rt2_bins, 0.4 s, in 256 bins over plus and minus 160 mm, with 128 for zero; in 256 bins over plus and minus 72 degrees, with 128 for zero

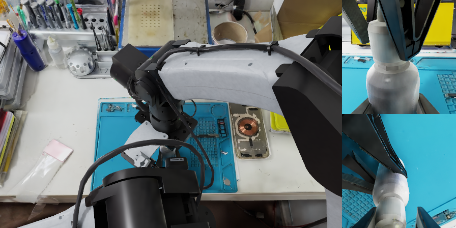R 244 -5 100, 1 -1 -100, 60 80 0, 32. L 230 -10 43, 100 7 -7, 7 -100 -1, 32. Camera -2 -3 697, 45 -2 -89, -1 -100 2

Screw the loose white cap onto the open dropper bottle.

0 128 128 128 128 128 128 174 128 128 129 128 128 128 211
